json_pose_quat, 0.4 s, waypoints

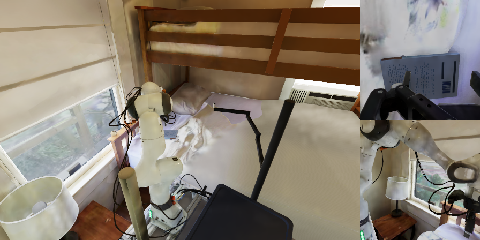R 394 -466 492, -3 0 -100, 93 36 -3, 82. Camera -412 395 1276, 49 -69 -53, -82 -58 0
{"arm": {"position": [0.394, -0.466, 0.492], "rotation": [0.012, -0.566, -0.824, 0.011], "gripper": 0.082}}

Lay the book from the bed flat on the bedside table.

{"arm": {"position": [0.410, -0.585, 0.464], "rotation": [0.002, -0.654, -0.757, -0.001]}}
